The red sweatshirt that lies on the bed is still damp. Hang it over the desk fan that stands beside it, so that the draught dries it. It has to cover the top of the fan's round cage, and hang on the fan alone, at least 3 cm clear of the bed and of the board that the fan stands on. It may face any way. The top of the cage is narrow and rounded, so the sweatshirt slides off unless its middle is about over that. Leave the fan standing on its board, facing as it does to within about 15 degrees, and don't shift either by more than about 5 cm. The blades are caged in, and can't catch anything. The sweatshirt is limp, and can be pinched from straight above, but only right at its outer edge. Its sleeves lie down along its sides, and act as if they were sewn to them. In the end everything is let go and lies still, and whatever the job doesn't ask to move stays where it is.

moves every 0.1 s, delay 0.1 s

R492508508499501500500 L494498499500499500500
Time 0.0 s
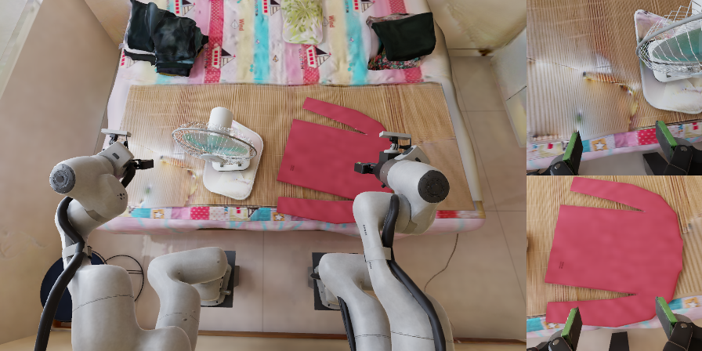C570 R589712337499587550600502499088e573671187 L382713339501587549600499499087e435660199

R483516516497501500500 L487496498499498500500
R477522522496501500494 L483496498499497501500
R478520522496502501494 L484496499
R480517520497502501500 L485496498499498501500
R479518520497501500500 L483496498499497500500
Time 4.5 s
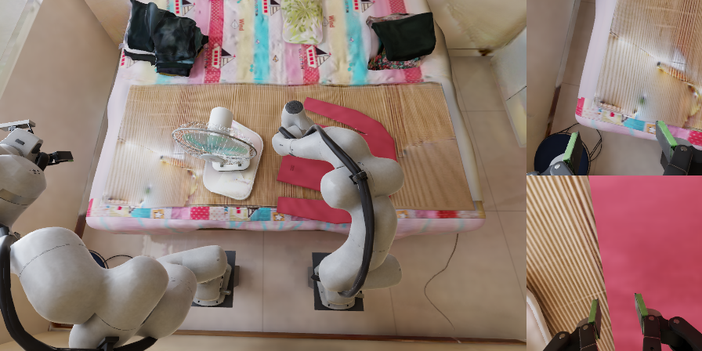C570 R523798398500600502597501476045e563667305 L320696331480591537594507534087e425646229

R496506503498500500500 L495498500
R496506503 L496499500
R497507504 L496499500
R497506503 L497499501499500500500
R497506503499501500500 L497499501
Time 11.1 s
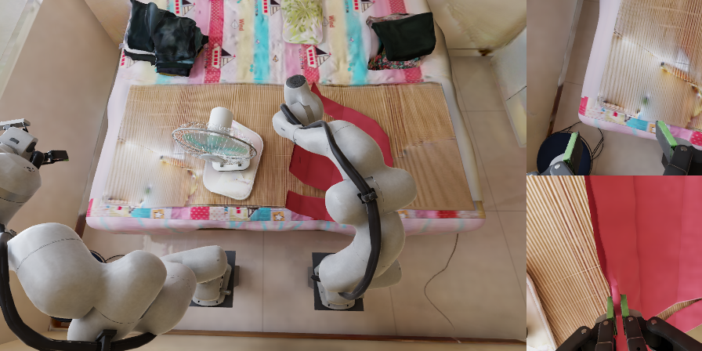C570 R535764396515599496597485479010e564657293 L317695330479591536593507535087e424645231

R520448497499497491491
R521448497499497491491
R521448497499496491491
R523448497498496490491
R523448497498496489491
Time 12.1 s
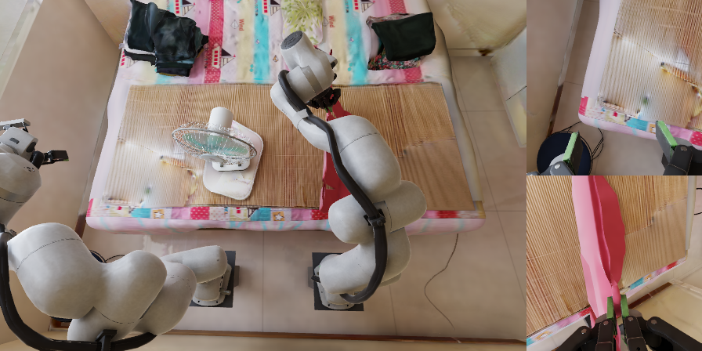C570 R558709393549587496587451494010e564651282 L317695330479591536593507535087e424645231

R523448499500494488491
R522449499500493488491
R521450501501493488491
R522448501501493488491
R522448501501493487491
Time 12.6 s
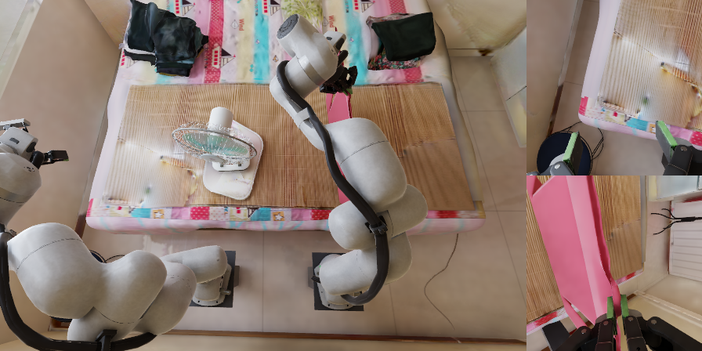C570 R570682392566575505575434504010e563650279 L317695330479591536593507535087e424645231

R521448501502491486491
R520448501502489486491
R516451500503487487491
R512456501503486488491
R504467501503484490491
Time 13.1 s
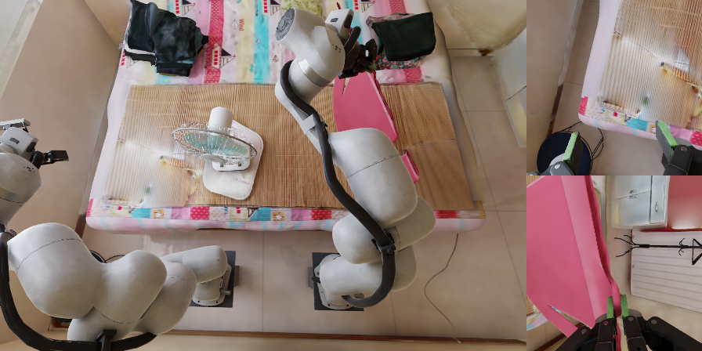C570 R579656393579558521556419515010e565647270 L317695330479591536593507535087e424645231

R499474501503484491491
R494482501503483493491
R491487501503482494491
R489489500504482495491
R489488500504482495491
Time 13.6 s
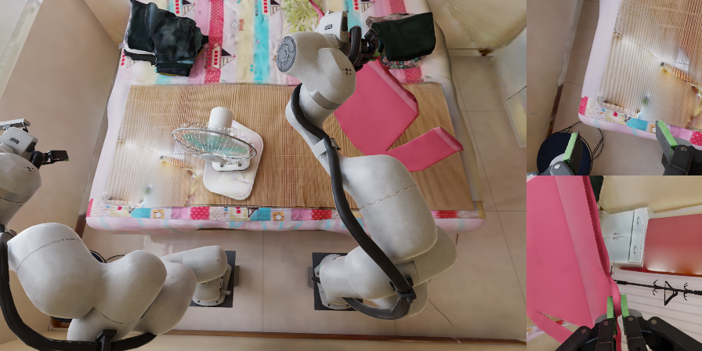C570 R575645394574547548539412526010e569643254 L317695330479591536593507535087e424645231

R495492500502489496491
R501496500501497498491
R502498501
R499496502
R500495500
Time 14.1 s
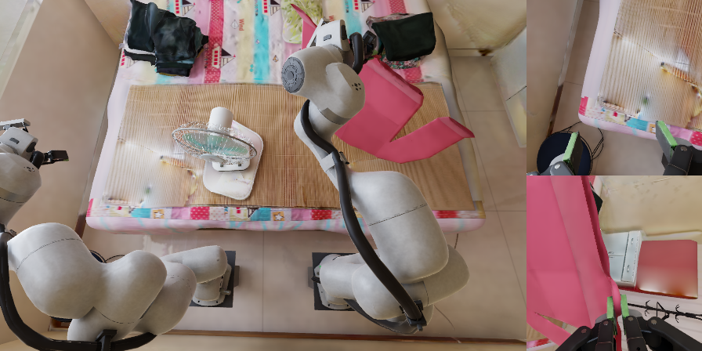C570 R573644394568543559532410529010e572643246 L317695330479591536593507535087e424645231

R500496500
hold
hold
hold
hold
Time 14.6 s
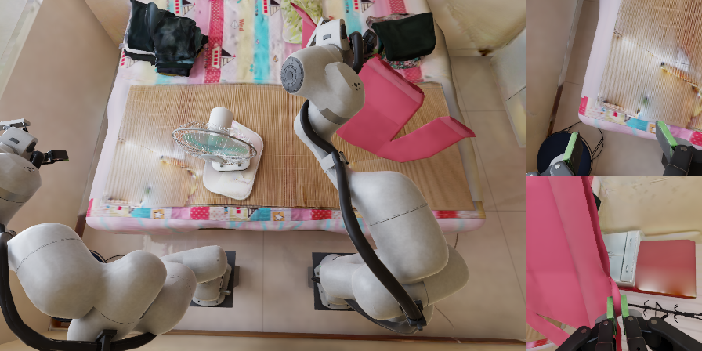C570 R573643394569543559532410528010e572643246 L317695330479591536593507535087e424645231

hold
hold
hold
hold
hold
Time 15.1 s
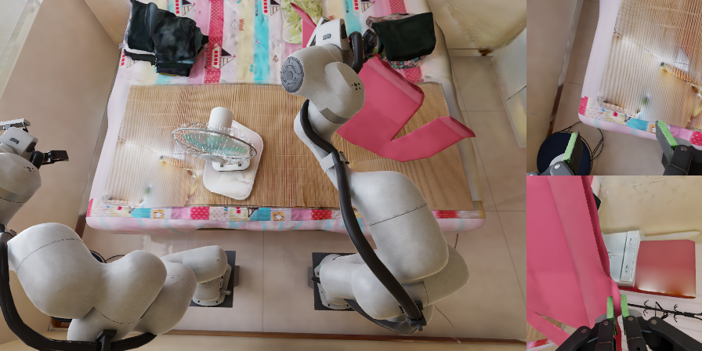C570 R573643394569543559532409528010e572643246 L317695330479591536593507535087e424645231

hold
hold
hold
hold
hold
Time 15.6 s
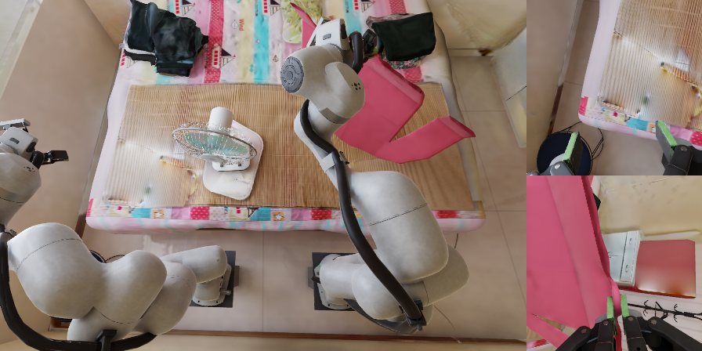C570 R573643394569542559532409528010e572643246 L317695330479591536593507535087e424645231

hold
hold
hold
hold
hold
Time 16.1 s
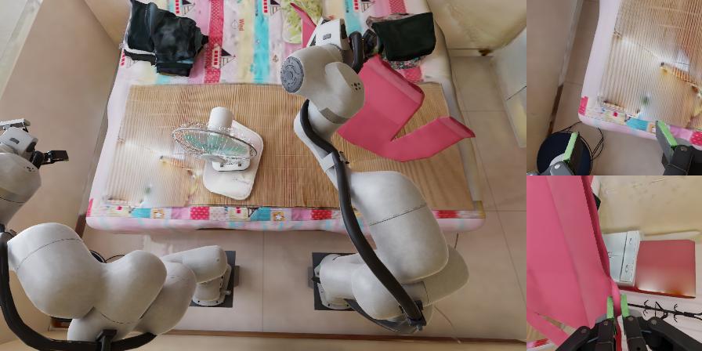C570 R573643394569542559532409528010e572643246 L317695330479591536593507535087e424645231

hold
hold
hold
hold
hold
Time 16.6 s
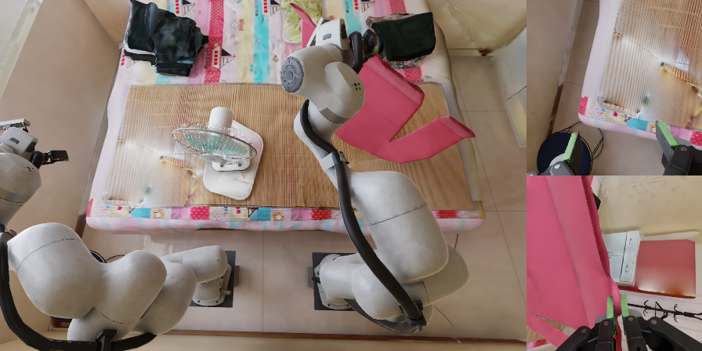C570 R573643394569542559532409528010e572643246 L317695330479591536593507535087e424645231

hold
hold
hold
hold
hold
R486499504501496500491
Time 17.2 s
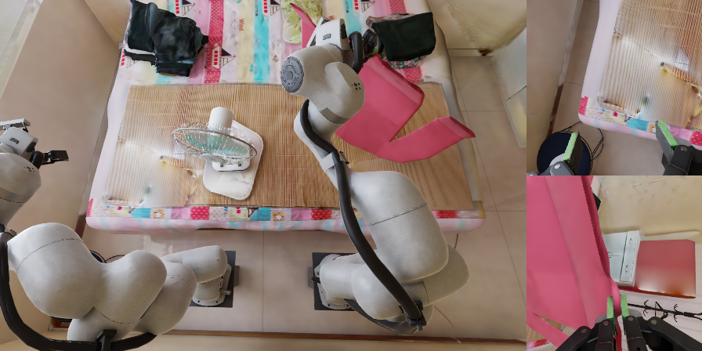C570 R573643394569542559532409528010e572643246 L317695330479591536593507535087e424645231

R472498508502493499491
R464498510502491498491
R467498509502492498491
R467497510503491499491
R481498505502494499491
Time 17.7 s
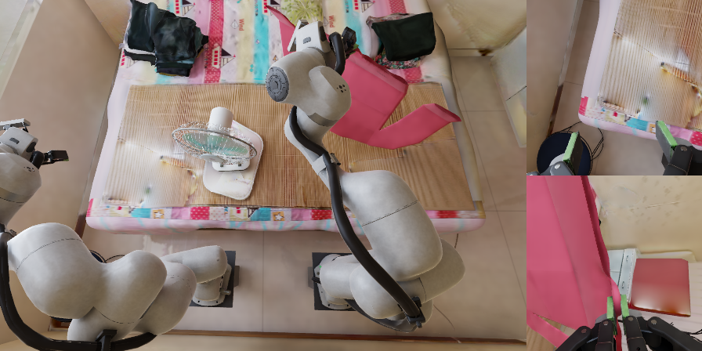C570 R558642398561539569526408529010e571643248 L317695330479591536593507535087e424645231

R481499505502495499491
R474498506502493498491
R463497509502490498491
R479498505501495499491
R481498506502496499491
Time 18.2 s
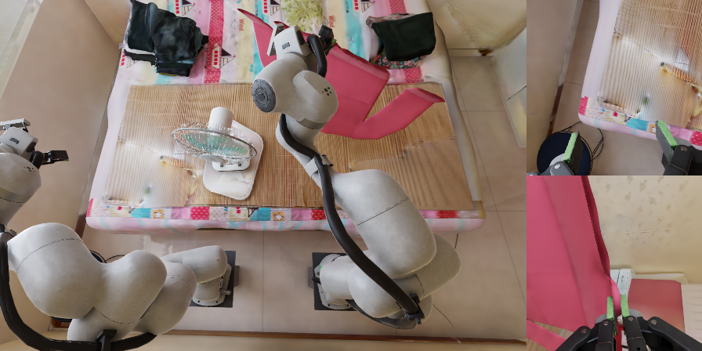C570 R544641402552535578520406529010e569643249 L317695330479591536593507535087e424645231

R472497507502494499491
R462498508503492499491
R480498505502496499491
R481498504502496499491
R472498504502495499491
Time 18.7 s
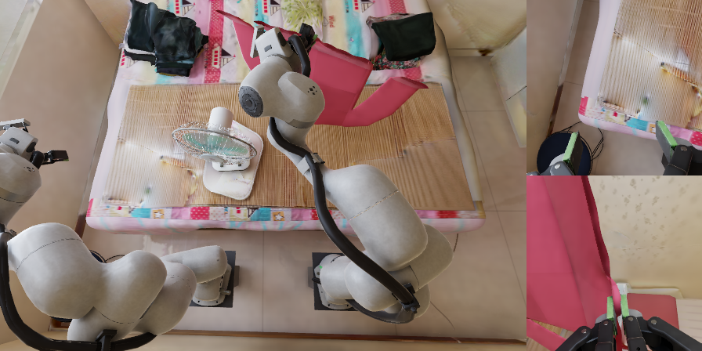C570 R531640405545531584515405527010e567643253 L317695330479591536593507535087e424645231

R462497506502494499491
R478499505501497500491
R480498504501497500491
R473497503502496499491
R462498504503495499491
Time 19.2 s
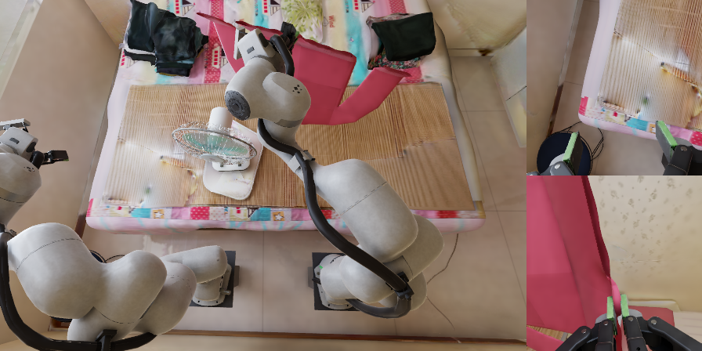C570 R517639407538528588512404526010e565644257 L317695330479591536593507535087e424645231

R478499504
R480498503501499499491
R473497502502498499491
R461498503502496499491
R477499502
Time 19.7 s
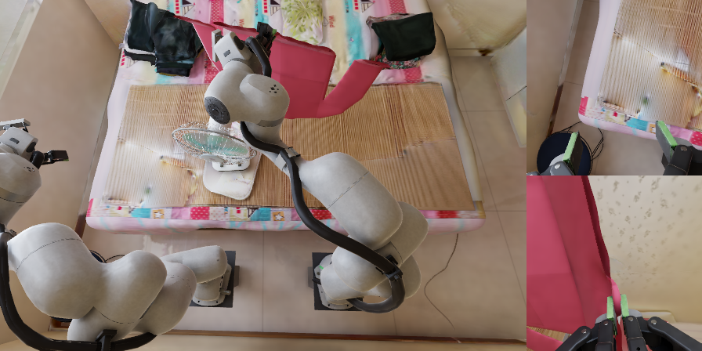C570 R501639409533525591509403523010e560646264 L317695330479591536593507535087e424645231

R481497501501498500491
R472497498501497499491
R461499499502496499491
R477499500
R480497498501499500491
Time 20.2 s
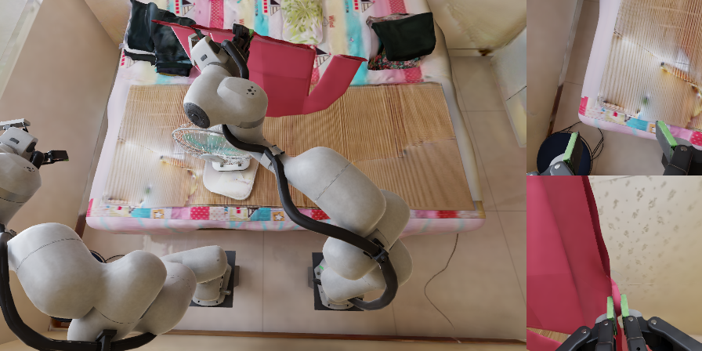C570 R486639409528522593507403521010e555648270 L317695330479591536593507535087e424645231

R473496494500498500491
R461498493500497500491
R477499497
R481497496499498499491
R474496490
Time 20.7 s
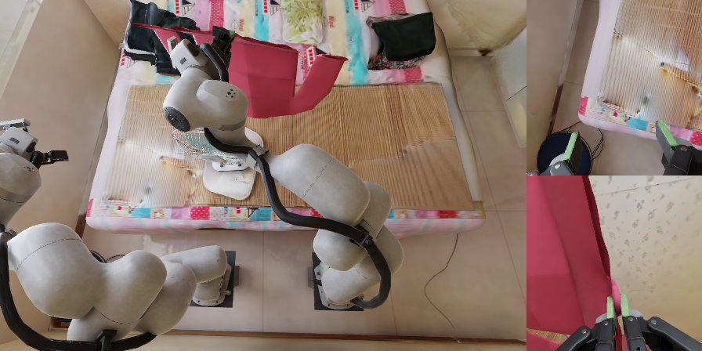C570 R473638408525522594506403522010e549651275 L317695330479591536593507535087e424645231

R462498486499497501491
R476500492
R483498491498498500491
R479496483497498499491
R468498475496498500491
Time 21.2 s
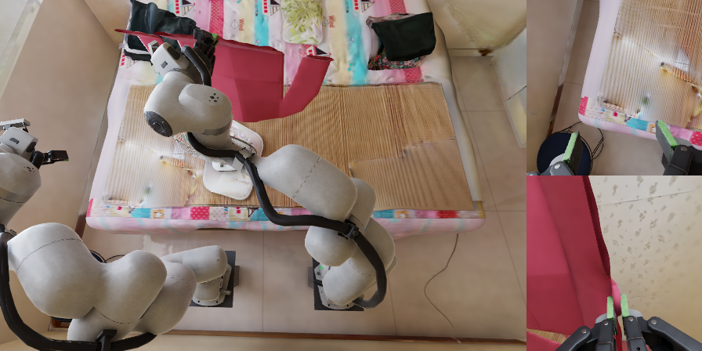C570 R460637402521525595505403524010e544655277 L317695330479591536593507535087e424645231

R480500484
R488499485497499501491
R488498476496498501491
R482499463494497501491
R490499475496499500491
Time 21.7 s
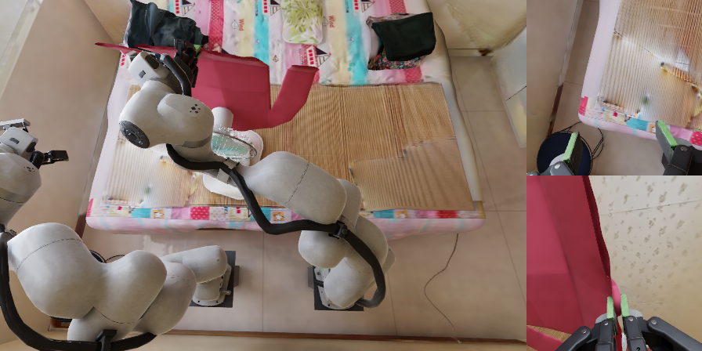C570 R449637391517532593506405531010e538657277 L317695330479591536593507535087e424645231

R493501480496499500491
R492502475494499500491
R487502462493499501491
R493499474496500500491
R495502479495500500491
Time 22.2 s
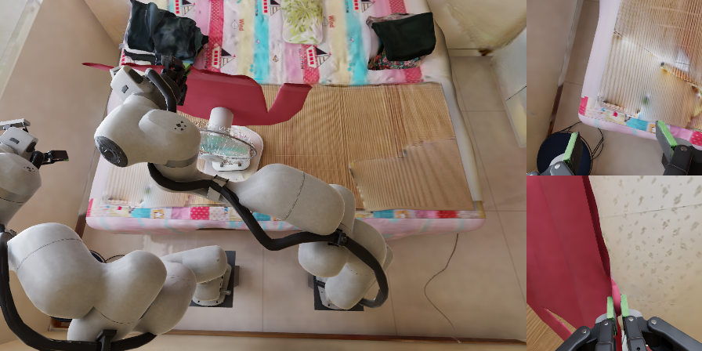C570 R445637376516540590507408540010e536656273 L317695330479591536593507535087e424645231

R495505473493499501491
R492505460492499501491
R496501473496500500491
R497506478495500500491
R495509474492499501491
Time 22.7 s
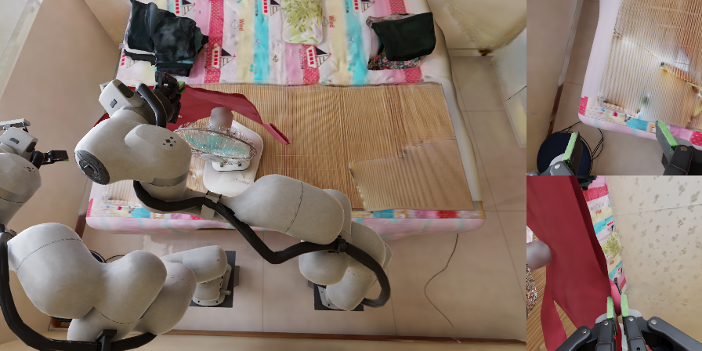C570 R442639363515549586508413549010e535656269 L317695330479591536593507535087e424645231

R494510461490499501491
R497504474494499501491
R497508478494499501491
R496514474492499501491
R496515462490499500491
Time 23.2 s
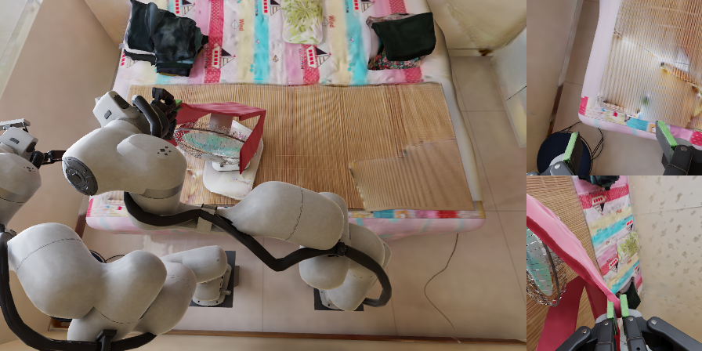C570 R440644350512561578510421560010e534656267 L317695330479591536593507535087e424645231

R499508474494499500491
R500510479493498501491
R499517474490498501491
R499520465488498501491
R500511476493499500491
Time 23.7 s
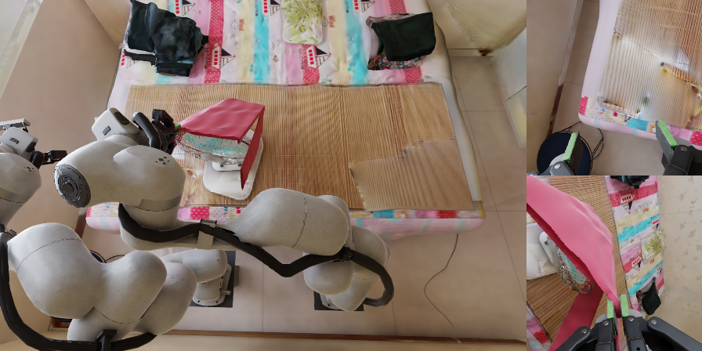C570 R439651336509573568510432572010e536654265 L317695330479591536593507535087e424645231

R501513480493498500491
R501521475489497500491
R502523470487497501491
R504522471488497501491
R505525471487496501491
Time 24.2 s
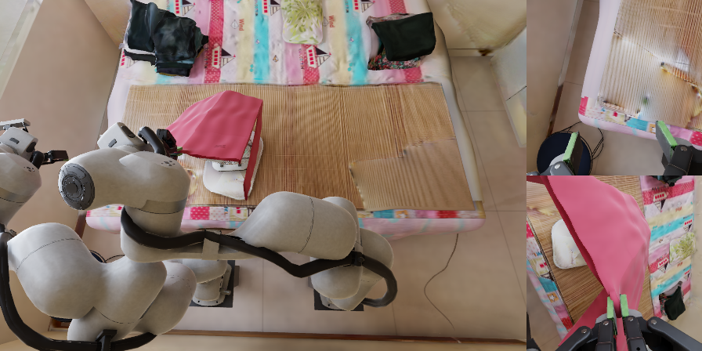C570 R439660324505584553508446584010e540652263 L317695330479591536593507535087e424645231

R505524474488497500491
R507523476488496500491
R509526475487494500491
R511524478489495501491
R515523480490494500491
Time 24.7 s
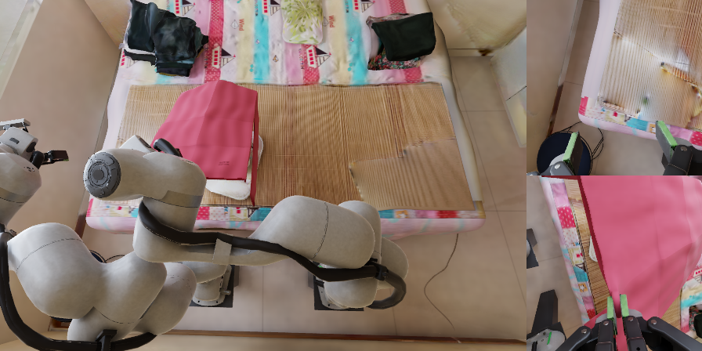C570 R442673311500595532501468595010e550647258 L317695330479591536593507535087e424645231

R517525481490492499491
R517523485491493499491
R511514490495496500491
R509511490495496500491
R510512491495496500491
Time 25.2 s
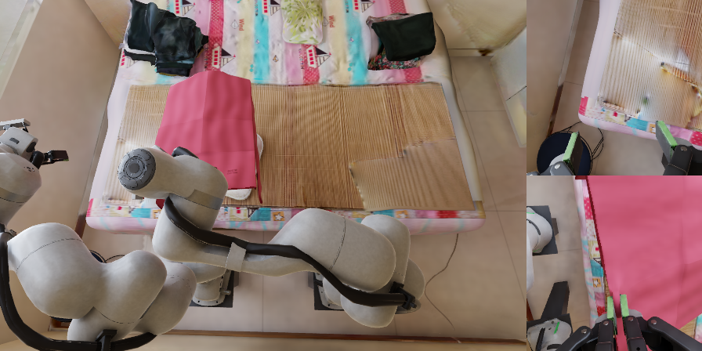C570 R448681305499598521491479597010e558645251 L317695330479591536593507535087e424645231

R510513492495496500491
R508510492496497499491
R507508493496497499491
R507507495497498500491
R506507494497498500491
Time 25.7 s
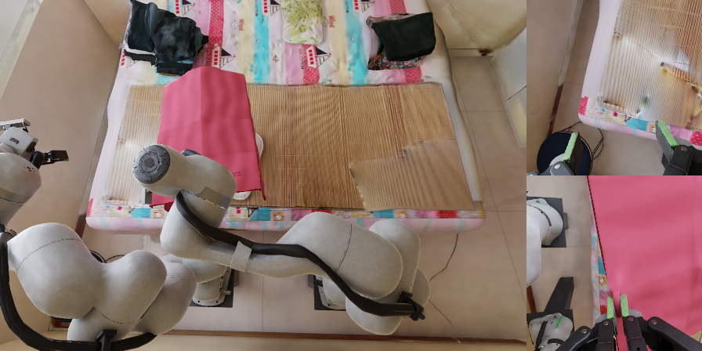C570 R452685303499599514485486598010e561644248 L317695330479591536593507535087e424645231

R506507494497498500491
R506507494497498500491
R505505495
R503503496
R502502497
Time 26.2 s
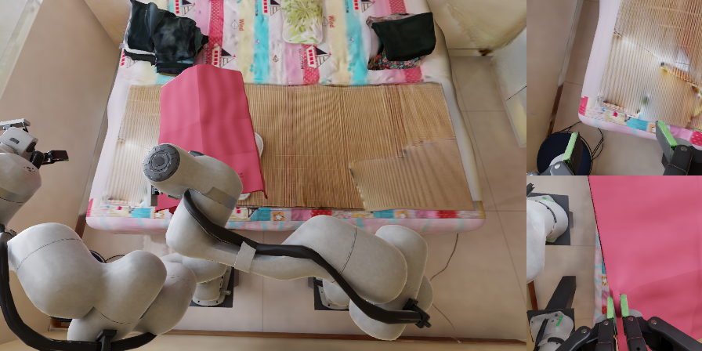C570 R454687301498599511482488598010e563644246 L317695330479591536593507535087e424645231

R501502497
R501502497
R501501498
R501501499
hold
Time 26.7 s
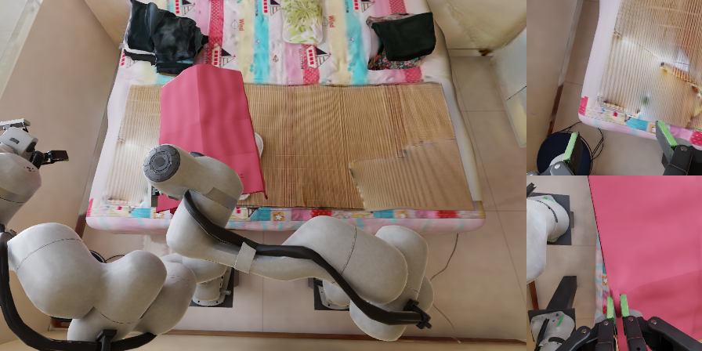C570 R454688301498599511482489598010e563644246 L317695330479591536593507535087e424645231

hold
hold
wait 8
R514503502498494499491
R527506504497488498491
R535507506496486499491
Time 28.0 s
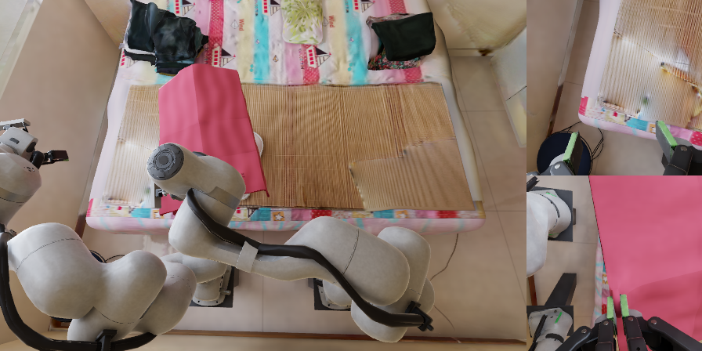C570 R458689301499600509476491597010e564644244 L317695330479591536593507535087e424645231

R534508506496486499491
R526507506497490499491
R525505509498490499491
R528505511498487499491
R526504511498489499491
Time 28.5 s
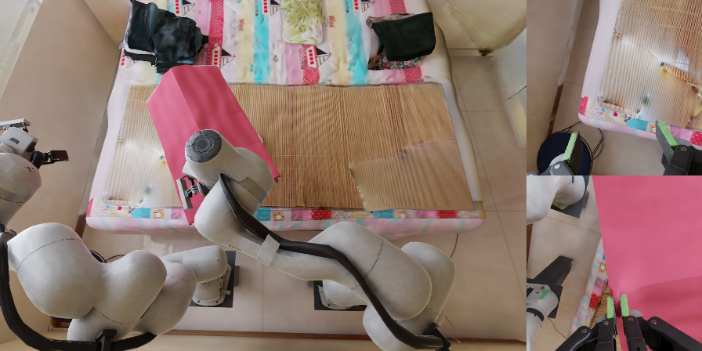C570 R473692305499600503454497589010e572644238 L317695330479591536593507535087e424645231

R525504513499489499491
R526503516499487499491
R525503517499489499491
R523502519500490499491
R523502521500487499491
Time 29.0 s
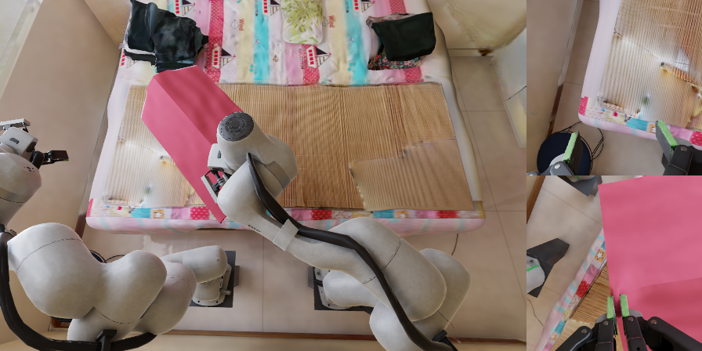C570 R486694312500600499435500576010e576644236 L317695330479591536593507535087e424645231

R522501520500489500491
R521501523500489500491
R521502525501487499491
R518502524501489500491
R515502526501489499491
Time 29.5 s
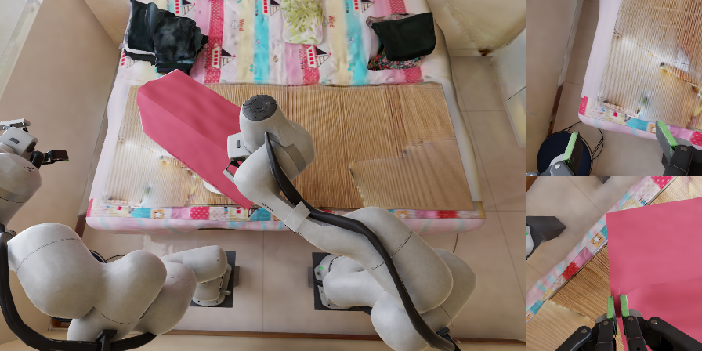C570 R498694323500600499419501559010e578644237 L317695330479591536593507535087e424645231

R514501526501488499491
R513500526500489500491
R507499516500495500491
R505499513501496499491
R506500514501495499491
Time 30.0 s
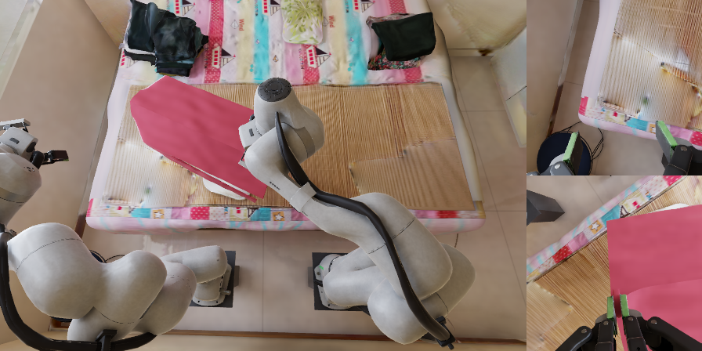C570 R504695333500600499411500545010e577643241 L317695330479591536593507535087e424645231

R506500516500494500491
R505500513500496500491
R503499510501497499491
R503500509501497499491
R504500510501497499491
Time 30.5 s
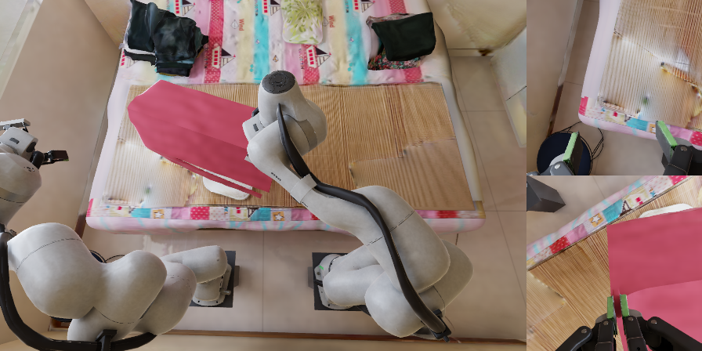C570 R506695338500600499407501537010e576643244 L317695330479591536593507535087e424645231

R504500510500497500491
R504499509500497500491
R503499507
R501500504
R500500502
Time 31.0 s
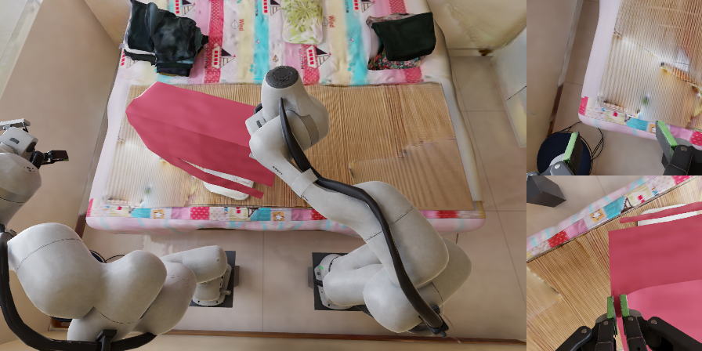C570 R508695341500600499406500533010e576643245 L317695330479591536593507535087e424645231

R500500502
R500500502
R500500502
R500499502
hold
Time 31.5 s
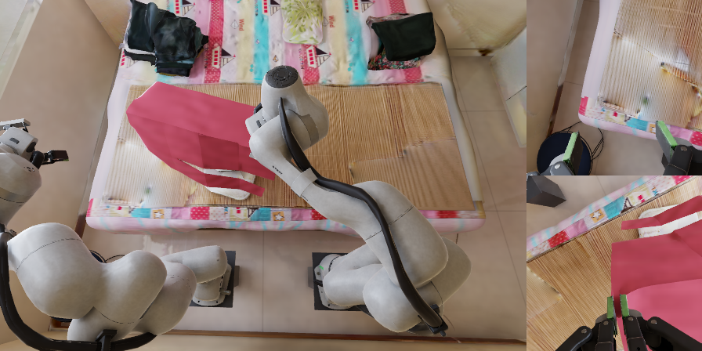C570 R508695341500600499406500533010e576643245 L317695330479591536593507535087e424645231

hold
hold
hold
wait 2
R500500500500500500528
R500500500500500500528
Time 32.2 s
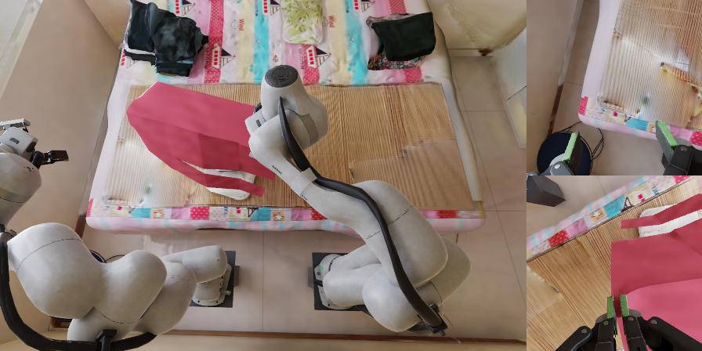C570 R508695342500600499406501533011e575643245 L317695330479591536593507535087e424645231

R500500500500500500526
R499500499500500500516
R499500499500500500507
hold
hold
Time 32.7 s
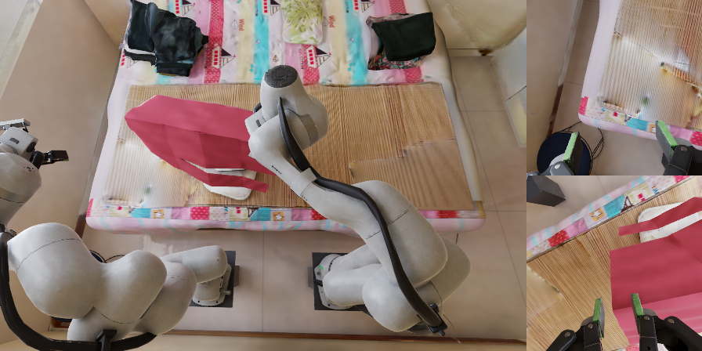C570 R508695342501600499406501533037e576643245 L317695330479591536593507535087e424645231

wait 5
R508492497
R516484494
R525476491500499500515
R528475490500499500515
R533476489500500499530
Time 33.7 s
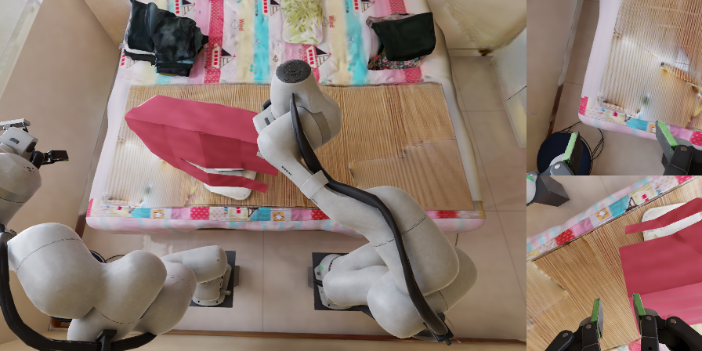C570 R515688339500600499406500533045e578643242 L317695330479591536593507535087e424645231

R537475487500500499521
R539474486500500500536
R539475486500500500529
R523487493500499500520
R506497498500499500511
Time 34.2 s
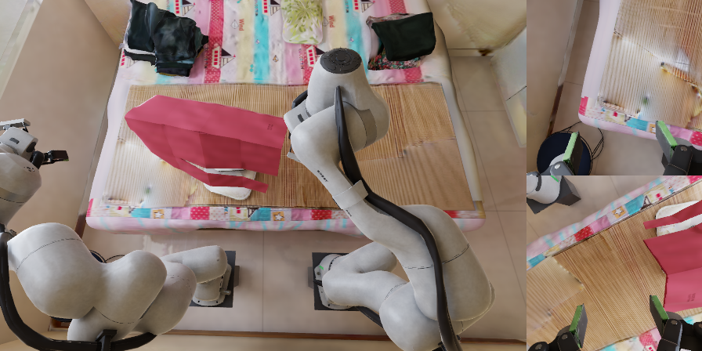C570 R533675332500600500406500534081e584645234 L317695330479591536593507535087e424645231

R497503502
R499502501
hold
hold
hold
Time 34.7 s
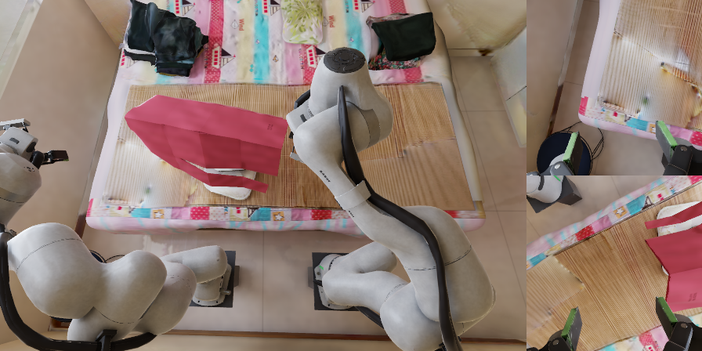C570 R533675332500600500406500533088e585645234 L317695330479591536593507535087e424645231

hold
hold
hold
hold
hold
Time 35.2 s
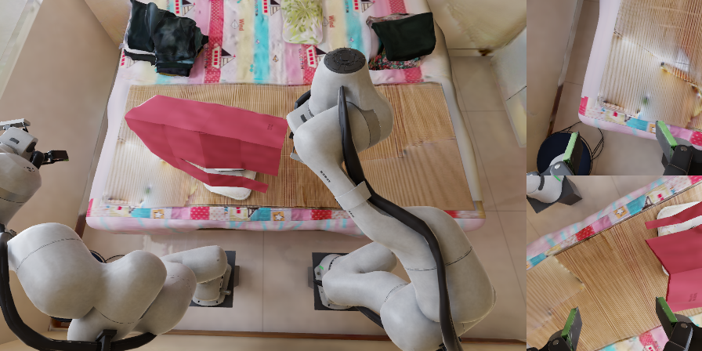C570 R534675332500600499406500533088e585645234 L317695330479591536593507535087e424645231

hold
hold
hold
hold
hold
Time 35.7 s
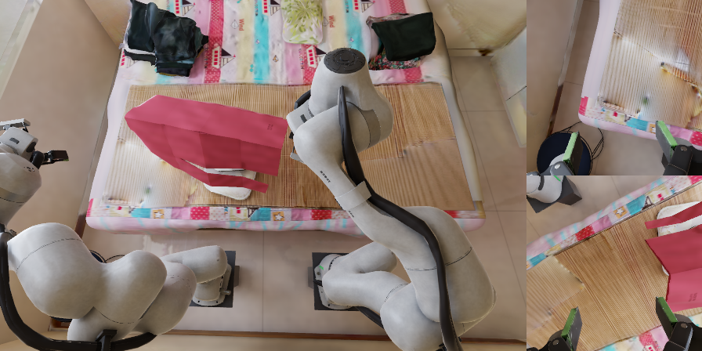C570 R534675332500600500406500533088e585645234 L317695330479591536593507535087e424645231

done
